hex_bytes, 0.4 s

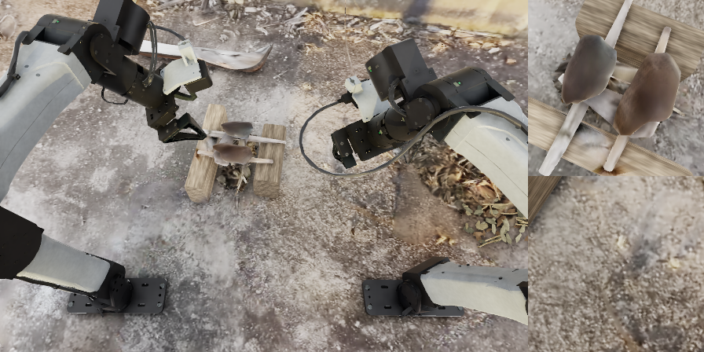R 180 513 337, -17 92 35, 90 0 43, 97. L -137 477 384, 56 81 16, 28 -1 -96, 97. Camera 711, -1 89 46, 100 1 0

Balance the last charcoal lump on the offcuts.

done
